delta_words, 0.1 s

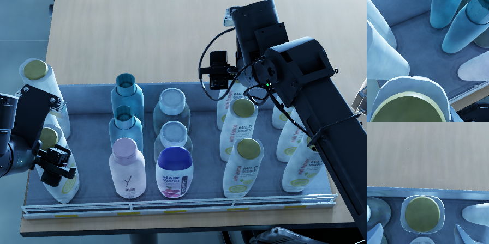R 130 642 503, -5 79 61, 100 0 8, 61. L -195 681 356, 24 82 52, 91 -1 -42, 54. Camera 872, 3 85 52, 100 -4 0

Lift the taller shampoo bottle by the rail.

R right 1 up 2 near 1 tipaway 0 open 1 L up 3 away 2 tipaway 1 ccw 1 close 43
